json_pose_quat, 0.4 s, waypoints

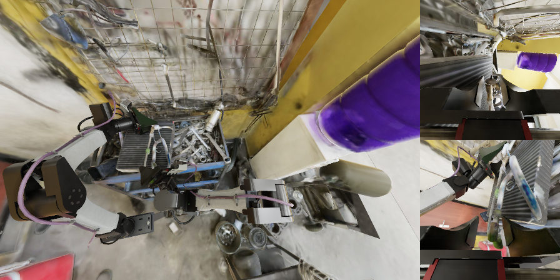R 204 172 178, 90 42 -11, 11 -47 -88, 59. L 427 162 154, 41 -84 -37, 0 -40 92, 42. Camera 50 -6 731, 40 -15 -90, -17 -98 8
{"right": {"position": [0.204, 0.172, 0.178], "rotation": [0.460, -0.707, 0.235, -0.483], "gripper": 0.059}, "left": {"position": [0.427, 0.162, 0.154], "rotation": [0.535, 0.819, 0.113, 0.176], "gripper": 0.042}}

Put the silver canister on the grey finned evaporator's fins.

{"right": {"position": [0.192, 0.150, 0.206], "rotation": [0.487, -0.693, 0.244, -0.472], "gripper": 0.060}, "left": {"position": [0.416, 0.188, 0.177], "rotation": [0.536, 0.817, 0.107, 0.183]}}
